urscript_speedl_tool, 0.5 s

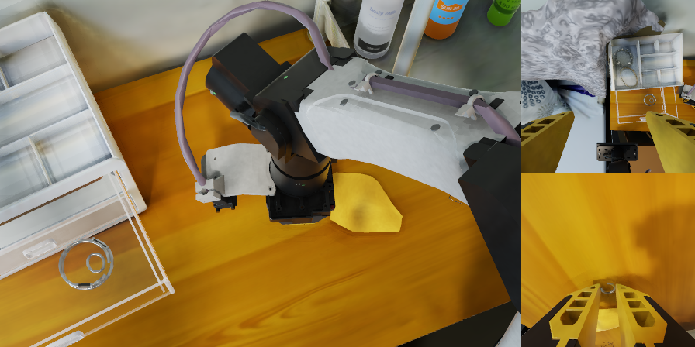R 41 730 244, 1 100 0, -6 0 100, 18. L -329 433 91, -17 88 44, 92 -2 39, 94. Camera 743, 0 94 35, 100 0 0

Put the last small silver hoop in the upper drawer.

speedl(in_tool([-0.002, 0.003, -0.059, 0.01, 0.01, 0.00]), a=5) # right
rq_move(221) # right
speedl(in_tool([0.000, 0.000, 0.000, 0.00, 0.00, 0.00]), a=5) # left
rq_move(0) # left
